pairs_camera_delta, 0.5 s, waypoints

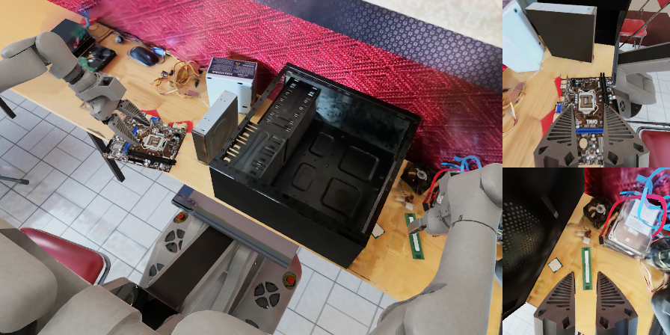R 445 166 940, 2 36 93, 100 7 -5, 54. L -341 -108 1119, 50 55 67, -25 83 -50, 68. Camera 957, 0 -51 -86

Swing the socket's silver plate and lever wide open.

R: position x=-1 y=-1 z=+0 rotation rx=+0.5 ry=-0.3 rz=+0.5 grip=+1 | L: position x=+4 y=+6 z=+10 rotation rx=+0.6 ry=-0.1 rz=-0.1 grip=-1
